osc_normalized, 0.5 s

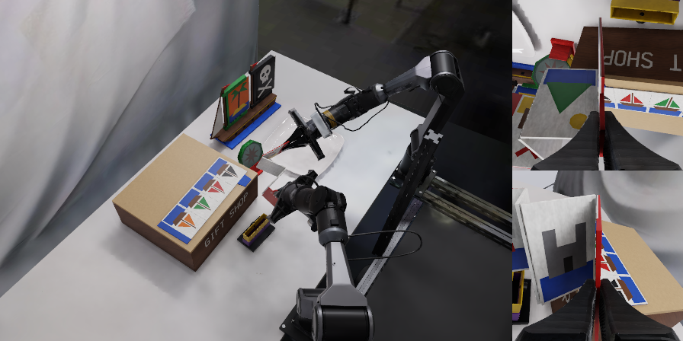R 297 3 237, 42 87 -24, 86 -30 41, 3. L 215 149 241, 65 -22 -73, 11 97 -20, 3. Camera -109 693 1158, 36 -49 -79, -81 -59 0

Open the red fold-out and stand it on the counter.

[0.037, -0.092, -0.009, -0.062, 0.042, 0.262, 1.00, -0.043, 0.000, -0.029, 0.042, -0.021, -0.074, 1.00]
